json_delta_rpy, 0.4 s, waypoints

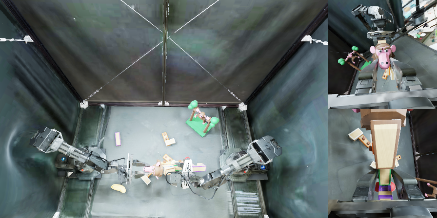R -46 -73 171, 46 54 -71, 86 -8 50, 31. L -68 78 231, -2 -99 -13, -86 8 -50, 29. Camera -223 8 1241, 45 -1 -89, 1 -100 2

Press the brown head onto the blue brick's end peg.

{"right": {"position": {"x": -0.2, "y": 0.8, "z": 0.4}, "rotation": {"roll": 0.2, "pitch": 0.0, "yaw": 0.1}, "grip": 0.00}, "left": {"position": {"x": -0.5, "y": 4.4, "z": 8.8}, "rotation": {"roll": 1.9, "pitch": 0.0, "yaw": 1.1}, "grip": 0.00}}
